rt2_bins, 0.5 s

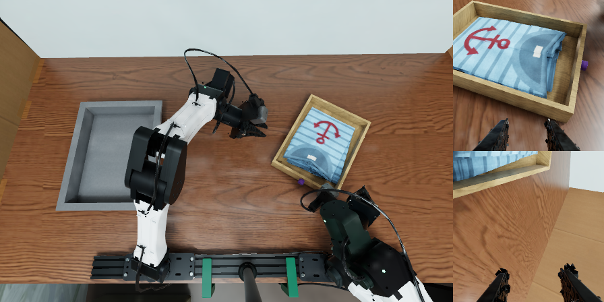R 180 -293 147, 72 -50 -49, 47 -18 87, 30. L 380 -56 121, -20 -87 -46, -98 22 1, 22. Camera 64 35 799, 35 3 -94, 1 -100 -3

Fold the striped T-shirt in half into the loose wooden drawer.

0 128 128 128 129 128 128 167 128 128 128 128 127 128 190
